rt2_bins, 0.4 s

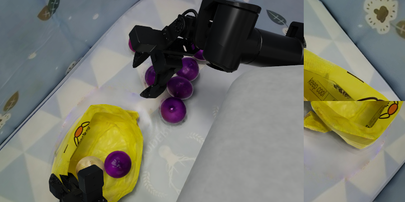R 390 -114 127, 28 50 -82, 84 -54 -4, 84. L 373 226 76, 82 11 -56, -27 -79 -55, 6. Camera 170 56 871, 19 -20 -96, -73 -69 0

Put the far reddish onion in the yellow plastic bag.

0 153 88 126 124 127 101 5 128 128 128 128 128 128 255
